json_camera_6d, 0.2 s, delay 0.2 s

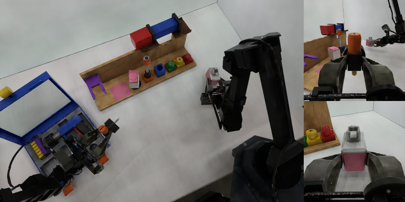R 252 -86 797, -9 -79 60, 100 -7 6, 38. L -151 103 626, 67 -71 21, 74 63 -25, 26. Camera 763, -1 -35 -94
{"right": {"position": [0.252, -0.086, 0.797], "rotation": [0.010, -0.607, -0.795, 0.996, -0.065, 0.062], "gripper": 0.038}, "left": {"position": [-0.151, 0.103, 0.626], "rotation": [-0.041, -0.324, -0.945, 0.737, 0.629, -0.247], "gripper": 0.026}}

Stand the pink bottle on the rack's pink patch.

{"right": {"position": [0.227, -0.082, 0.790], "rotation": [-0.022, -0.600, -0.800, 0.985, -0.150, 0.085], "gripper": 0.000}, "left": {"position": [-0.151, 0.103, 0.626], "rotation": [-0.040, -0.324, -0.945, 0.737, 0.630, -0.247], "gripper": 0.000}}
